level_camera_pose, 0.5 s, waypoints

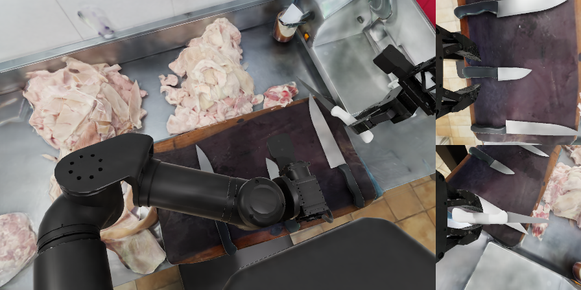R 381 690 294, -31 95 2, 67 21 71, 30. L 182 712 82, 13 99 4, 95 -14 26, 56. Camera 807, 0 95 32, 100 0 0
R595672324469595502567521571030 L546678271513599504595486526056

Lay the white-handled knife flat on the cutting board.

R583677307444581482560555558000
